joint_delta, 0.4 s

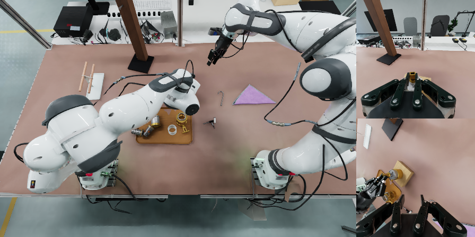R joints 11 30 13 -86 19 109 -20, 585 -190 222, -25 32 -91, 54 -74 -41, 50. L joints -92 39 38 -106 61 141 -121, 507 13 166, 84 14 -52, 15 -99 -2, 18. Camera -53 17 935, 35 1 -94, -1 -100 -1

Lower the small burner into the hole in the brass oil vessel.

R500500500500500500500499 L502511498502499505485482
